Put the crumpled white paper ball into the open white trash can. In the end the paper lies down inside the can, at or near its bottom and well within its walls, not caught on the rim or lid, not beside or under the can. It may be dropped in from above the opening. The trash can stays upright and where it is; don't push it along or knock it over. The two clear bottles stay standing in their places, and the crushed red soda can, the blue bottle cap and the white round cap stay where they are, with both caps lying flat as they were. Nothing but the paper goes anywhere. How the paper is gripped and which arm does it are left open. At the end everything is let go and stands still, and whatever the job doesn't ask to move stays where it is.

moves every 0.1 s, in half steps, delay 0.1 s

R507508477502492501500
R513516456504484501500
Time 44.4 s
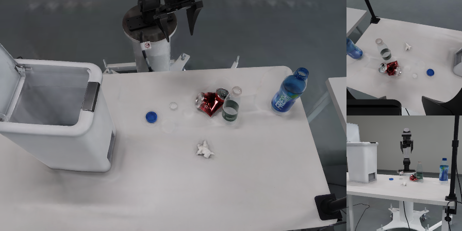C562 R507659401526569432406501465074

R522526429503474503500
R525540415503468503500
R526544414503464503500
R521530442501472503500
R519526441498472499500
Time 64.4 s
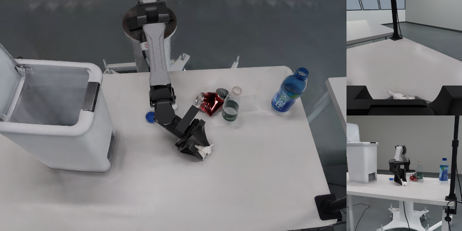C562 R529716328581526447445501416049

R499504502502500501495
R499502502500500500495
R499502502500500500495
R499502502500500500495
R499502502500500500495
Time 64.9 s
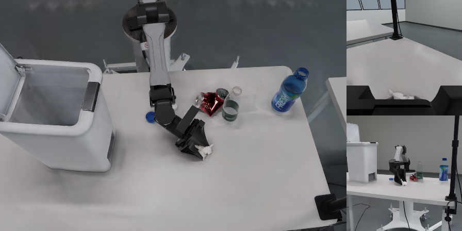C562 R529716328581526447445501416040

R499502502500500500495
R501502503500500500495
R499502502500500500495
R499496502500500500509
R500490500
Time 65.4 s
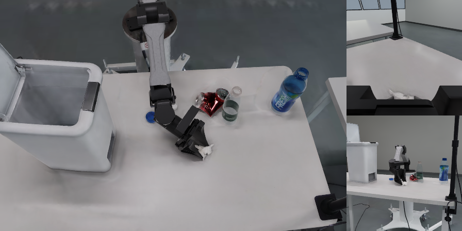C562 R529716328581527448445501416039

R502482501
R500474500
R500476500
R500476500
R500476500
R500476500
R500476500
R500476500
R500476500
R501478498
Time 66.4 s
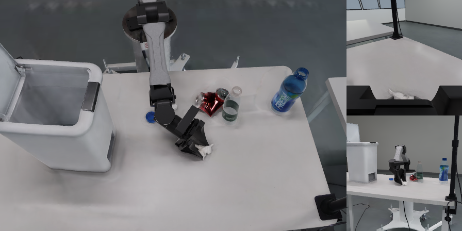C562 R529716329581528448445503416040

R500478496
R500480494494500500500
R500480494494500500500
R502484494494500498500
R500488494
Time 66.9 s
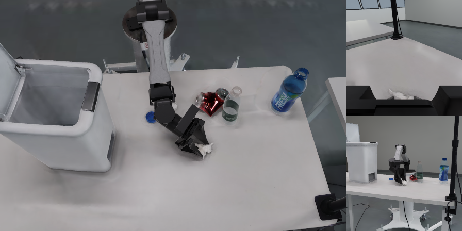C562 R529714329581528448445503416040

R500494496
R501496496
R501496496
R501496496
hold
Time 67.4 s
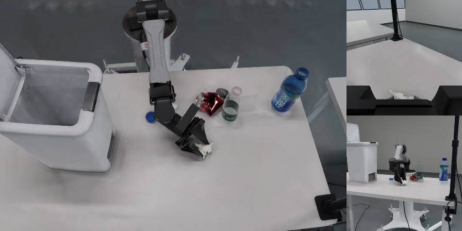C562 R529713328581527448445502416040

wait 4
R502504501
R502504501
hold
R500490500
R500474500500502500500
R499446497500504500500
R498418495498508499500
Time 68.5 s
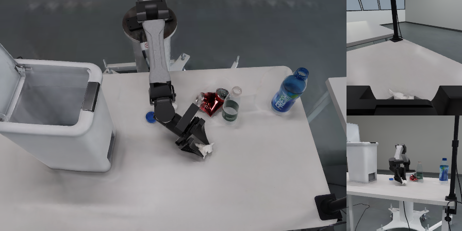C562 R529712328581526447445502416040

R493384491498514499500
R492364488496518499500
R488352487499522497500
R484350487500524496500
R478356491502528494500
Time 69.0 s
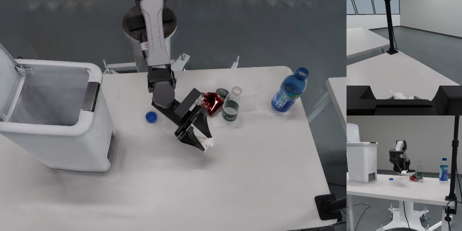C562 R527686325576521439438498422040

R470364494504532495500
R462370498507536494500
R455372499507538494500
R444374501505540493500
R436376504503542493500
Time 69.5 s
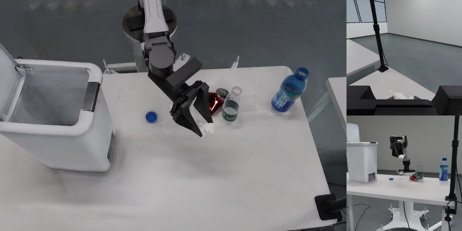C562 R523657323565514425425498434040

R425382509503546493500
R410386509502550494500
R390394510502554494500
R380400510502556494500
R367414514502558494500
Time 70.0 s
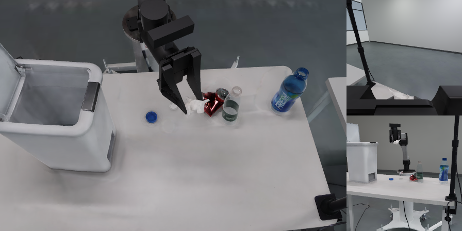C562 R510631325543506410410499456040

R360424517501558496500
R368450518505552498500
R377466515507546499500
R388480515507540499500
R419494513509530499500
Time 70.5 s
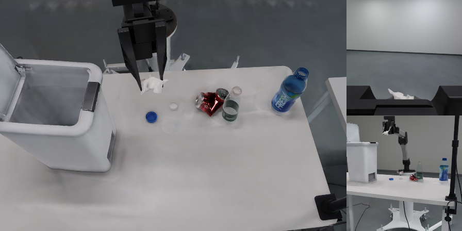C562 R488616327516501401401499484040

R419500515509530499500
R415496518507530499500
R402490519504532500500
R415488520504528500500
R412490521504528500500
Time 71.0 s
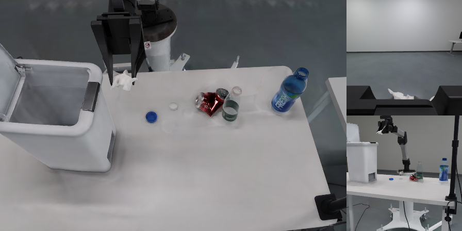C562 R473615328499503400400500501040

R412494521504528500500
R403498521504528500500
R417500518504524500500
R415504520506524500500
R415508518507524499500
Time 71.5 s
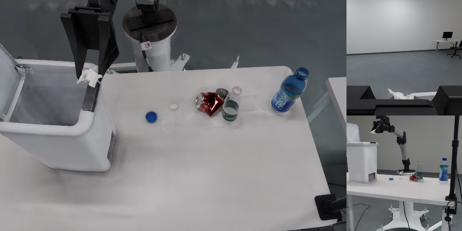C562 R458614330485503401401500515040

R406512518507526499500
R421514515507522499500
R418526512509522499500
R417534508510522497500
R427536505510520497500
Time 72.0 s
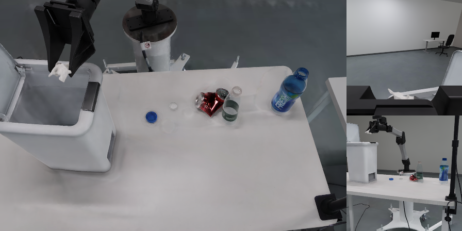C562 R444613333473503404404500527040

R423542504512520496500
R427550499512520496500
R438554494512516496500
R445562491514514497500
R460560486514510497534
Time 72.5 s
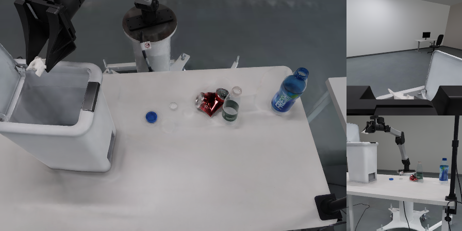C562 R434613335464503407407500536040

R472558484514508497534
R480552485512506496523
R482548486512504496500
R483544489512504498500
R483544489512504498500
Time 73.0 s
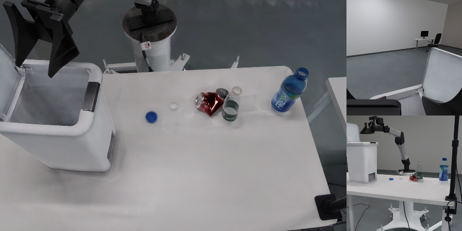C562 R432614335463503407407500537074

R484544491512504496500
R494534510515504495500
R508516529515502495500
R524492557516502493500
R535476574516500493500
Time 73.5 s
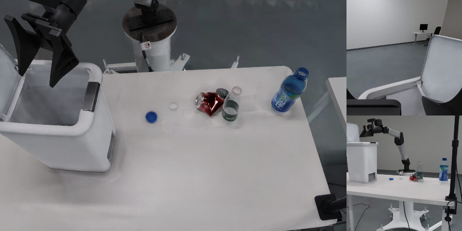C562 R430624335461515409408499539074

R543460586514500493500
R537448573506498496500
R536448566503498497500
R536458555503498497500
R536468551506498496500
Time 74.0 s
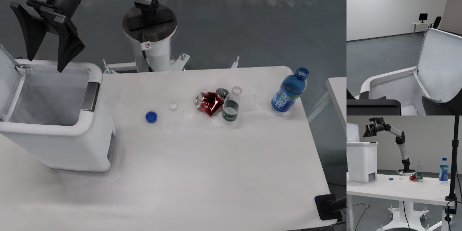C562 R433621346461525411408498540074

R534468548503498497500
R532462545501498498500
R528460543499498497500
R529456542
R527456539496498499500
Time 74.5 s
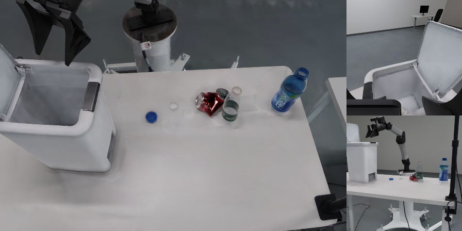C562 R436622350461532413408498540074

R527456539496498499500
R525456534
R523456529493496501500
R522458526493496501500
R522456522492496503500
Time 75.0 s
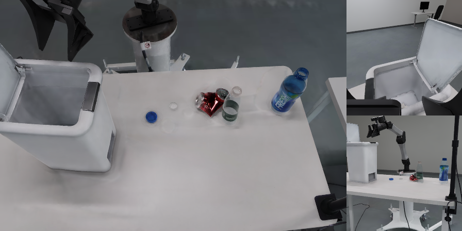C562 R437622353462535414408498540074

R520456521490496503500
R520454519490496503500
R517458517490498503500
R511472511493498501500
R505490504
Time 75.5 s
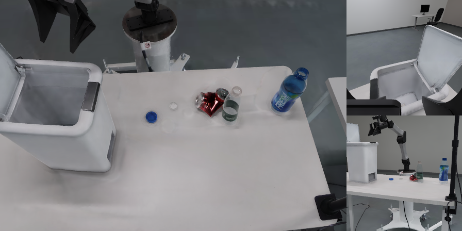C562 R440616356463530412408499539074

R500504496
R497512492
R497512492
R497512492
R497512492
R497512492
R499512491
R499510491
R499512491
R499510493
R498508495
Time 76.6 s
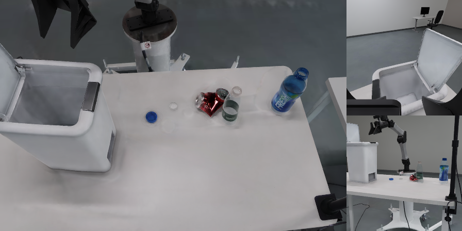C562 R440616356463530412408499539074

R500504496
hold
hold
hold
hold
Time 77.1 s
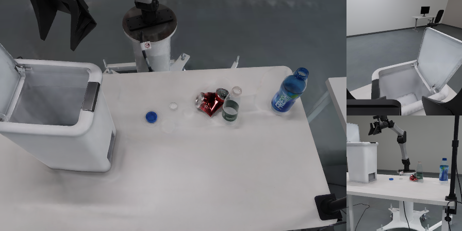C562 R439616355463530412408499539074

hold
hold
hold
hold
hold
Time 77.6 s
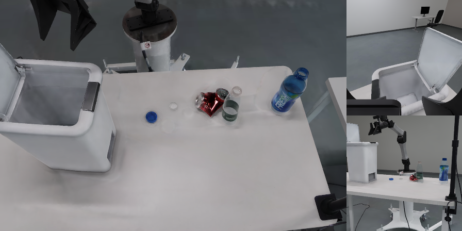C562 R439616355463530412408499539074

hold
hold
hold
hold
hold
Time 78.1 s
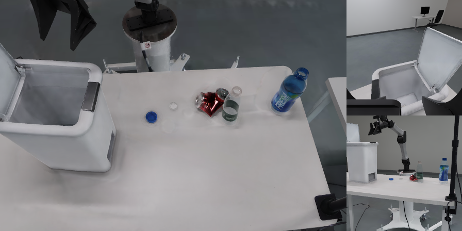C562 R439616355463530412408499539074

done
